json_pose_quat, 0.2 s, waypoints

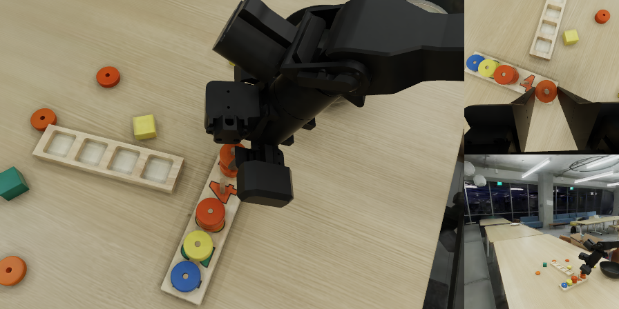R 476 -117 60, 45 5 -89, 10 -99 0, 33. Camera 456 129 549, 4 -44 -89, -100 -9 -1
{"arm": {"position": [0.476, -0.117, 0.060], "rotation": [0.012, -0.971, -0.050, -0.233], "gripper": 0.033}}

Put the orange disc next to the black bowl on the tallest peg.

{"arm": {"position": [0.475, -0.117, 0.055], "rotation": [0.012, -0.971, -0.050, -0.232], "gripper": 0.027}}
